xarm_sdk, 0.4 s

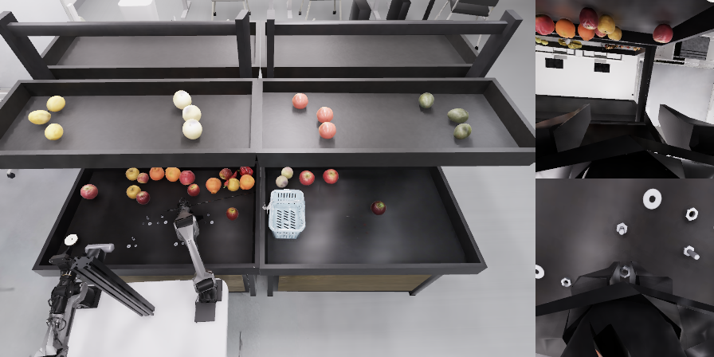R 390 -155 47, -4 -1 -100, -34 94 0, 11. L 182 312 276, 99 8 -15, -9 99 -9, 86. Camera -445 -565 1627, 60 -2 -80, -4 -100 0
right.set_servo_cartesian([390.1, -155.5, 46.6, 179.9, -2.3, -160.1])
right.set_gripper_position(112)
left.set_servo_cartesian([181.8, 312.5, 275.8, -148.6, 79.6, -143.8])
left.set_gripper_position(850)

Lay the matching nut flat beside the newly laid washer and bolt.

right.set_servo_cartesian([310.4, -191.9, 41.5, 179.7, -1.5, -160.9])
right.set_gripper_position(48)
left.set_servo_cartesian([181.8, 312.4, 276.0, -148.5, 79.6, -143.6])
